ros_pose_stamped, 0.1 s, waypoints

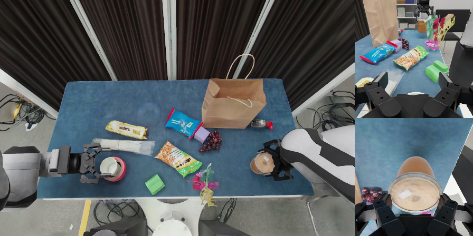R 330 -346 134, -1 37 -93, -98 -17 -5, 71. L 311 242 133, 14 -94 -32, -99 -14 -1, 85. Camera 179 -33 869, 41 3 -91, 4 -100 -1
right_pose: {position: {x: 0.3301, y: -0.3461, z: 0.1341}, orientation: {x: -0.755, y: 0.629, z: 0.124, w: 0.139}}
right_gripper: {position: 0.0715}
left_pose: {position: {x: 0.3114, y: 0.2418, z: 0.1334}, orientation: {x: 0.613, y: -0.534, z: 0.442, w: 0.379}}
left_gripper: {position: 0.0849}

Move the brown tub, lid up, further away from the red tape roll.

right_pose: {position: {x: 0.3571, y: -0.4136, z: 0.1269}, orientation: {x: -0.696, y: 0.696, z: 0.123, w: 0.125}}
right_gripper: {position: 0.0312}
left_pose: {position: {x: 0.3063, y: 0.1805, z: 0.1790}, orientation: {x: 0.645, y: -0.570, z: 0.381, w: 0.337}}
left_gripper: {position: 0.0850}
